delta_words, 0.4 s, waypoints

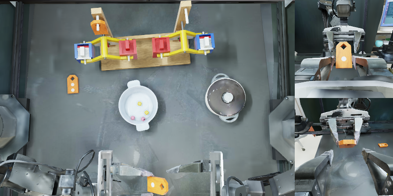R 45 602 -124, -99 17 0, 0 -1 100, 53. L -5 610 -123, 100 1 0, 0 1 -100, 33. Camera 857, -1 99 12, 100 1 0

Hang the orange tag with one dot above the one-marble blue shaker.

R left 12 up 1 tipaway 0 open 1 L tipaway 0 close 33
